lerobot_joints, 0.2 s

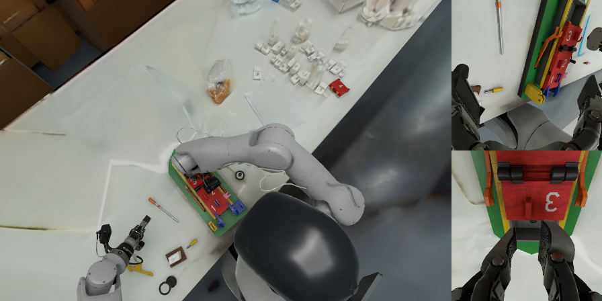R joints 41 -98 -60 -74 -84 -39 -43, 453 -32 139, -2 0 -100, 14 99 0, 25. L joints -59 -32 74 -100 -71 -1 -41, 435 263 206, 24 -60 -77, 15 -76 64, 109. Camera 209 44 1186, 20 -22 -95, -74 -68 0
{"right_j1.pos": 41.1, "right_j2.pos": -98.3, "right_j3.pos": -60.4, "right_j4.pos": -73.7, "right_j5.pos": -84.0, "right_j6.pos": -38.5, "right_j7.pos": -42.8, "right_grip.pos": 20, "left_j1.pos": -58.8, "left_j2.pos": -31.8, "left_j3.pos": 74.0, "left_j4.pos": -99.6, "left_j5.pos": -71.2, "left_j6.pos": -1.1, "left_j7.pos": -41.5, "left_grip.pos": 90}

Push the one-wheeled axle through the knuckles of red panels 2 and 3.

{"right_j1.pos": 41.1, "right_j2.pos": -98.3, "right_j3.pos": -60.4, "right_j4.pos": -73.7, "right_j5.pos": -84.0, "right_j6.pos": -38.5, "right_j7.pos": -42.8, "right_grip.pos": 21, "left_j1.pos": -52.0, "left_j2.pos": -34.6, "left_j3.pos": 73.4, "left_j4.pos": -92.4, "left_j5.pos": -59.6, "left_j6.pos": -15.3, "left_j7.pos": -42.9, "left_grip.pos": 84}
